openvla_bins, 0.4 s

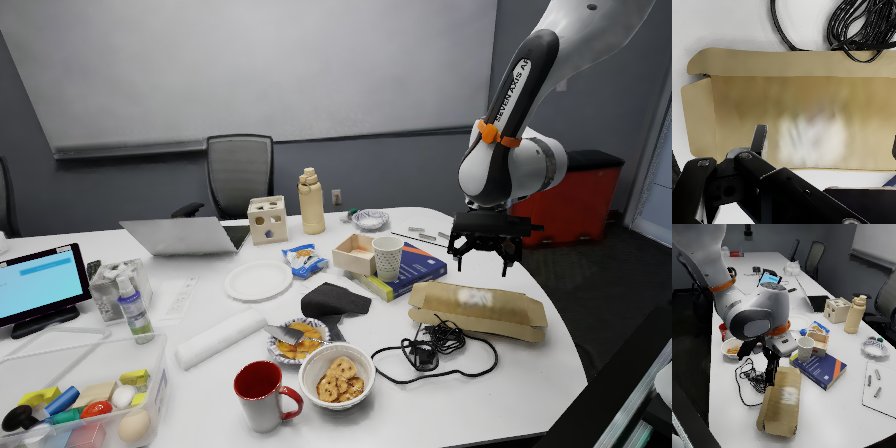R 330 112 782, 9 90 42, -93 -8 37, 88. Camera 615, -8 -91 -42

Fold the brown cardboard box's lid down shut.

128 127 128 128 128 128 254
